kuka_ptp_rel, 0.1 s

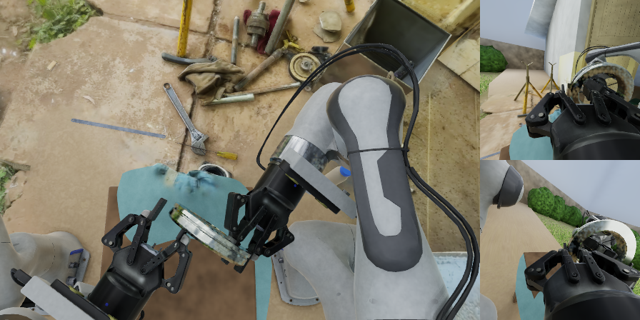R joints -8 -60 11 -163 71 34 35, -14 -116 490, -82 56 -6, 50 77 39, 24. L joints -62 -72 -45 -164 65 137 67, 56 -23 513, 83 -54 13, -55 -83 8, 49. Camera -7 -73 1016, 28 -10 -95, -2 -100 10

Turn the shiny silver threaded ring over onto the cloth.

R: PTP_REL {A1 0.09, A2 0.01, A3 0.14, A4 0.33, A5 -0.14, A6 0.11, A7 -0.20}
R: GRIP(0.0)
L: PTP_REL {A1 -1.76, A2 -0.50, A3 -0.49, A4 -0.09, A5 -1.14, A6 -1.80, A7 0.52}
L: GRIP(74.9)
